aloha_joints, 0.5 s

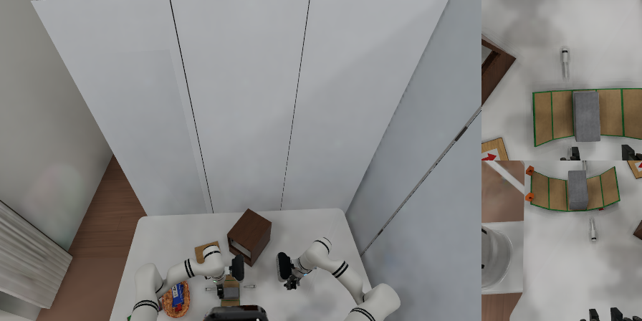R joints 32 78 -107 -99 -106 -92 130, 291 -209 155, 1 24 -97, 100 0 1, 18. L joints -63 -104 126 84 120 95 -159, 290 69 120, 0 -1 -100, -100 1 0, 53. Camera -48 -35 1271, 69 -1 -72, -4 -100 -3
[-1.107, -1.815, 2.201, 1.465, 2.099, 1.660, -2.781, 0.88, 0.552, 1.366, -1.870, -1.729, -1.843, -1.597, 2.277, 0.31]

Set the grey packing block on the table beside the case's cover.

[-1.115, -1.961, 2.281, 1.237, 2.189, 1.505, -2.729, 0.90, 0.552, 1.366, -1.870, -1.729, -1.843, -1.597, 2.277, 0.31]
